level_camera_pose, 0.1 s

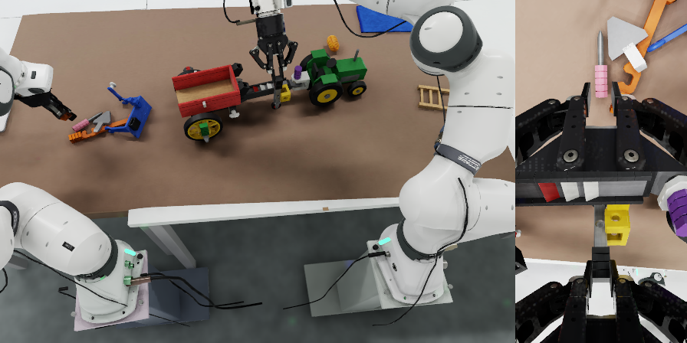R 59 768 677, 17 77 -61, 97 -1 26, 21. L -543 836 599, 17 97 17, 71 0 -71, 26. Camera 914, 0 90 44, 100 0 0
R515692419517577439597499526021 L364709400517597517571500429026

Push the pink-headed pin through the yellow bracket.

R516692419518577438596500527000 L364709400517597518571500429027
